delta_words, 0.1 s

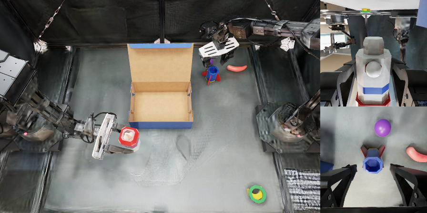R 208 742 545, -1 100 1, 94 1 34, 61. L -105 699 205, 97 0 -23, 23 0 97, 48. Camera 828, -2 90 43, 100 2 0

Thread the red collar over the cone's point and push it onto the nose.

R right 1 down 21 near 6 tipnear 1 ccw 1 open 1 L right 0 close 14
